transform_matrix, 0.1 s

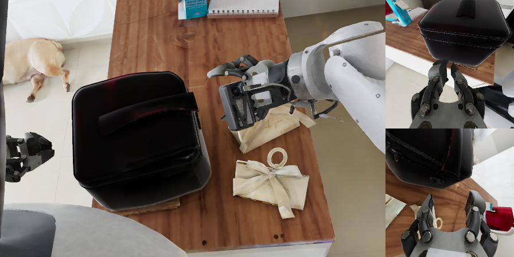R 430 -108 145, 12 89 -45, 70 25 67, 76. L 324 203 121, 48 -81 -34, -86 -51 0, 4. Camera -7 -202 703, 54 20 -82, 11 -98 -16
right matrix: -0.700 0.704 0.116 0.430 0.394 0.245 0.886 -0.108 0.595 0.666 -0.450 0.145; gripper: 0.076
left matrix: 0.180 -0.857 0.482 0.324 -0.293 -0.515 -0.806 0.203 0.939 0.004 -0.344 0.121; gripper: 0.004

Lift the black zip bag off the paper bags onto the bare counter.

right matrix: -0.699 0.706 0.113 0.429 0.392 0.247 0.886 -0.107 0.598 0.664 -0.450 0.143; gripper: 0.075
left matrix: 0.181 -0.857 0.483 0.324 -0.292 -0.515 -0.806 0.202 0.939 0.005 -0.343 0.121; gripper: 0.003
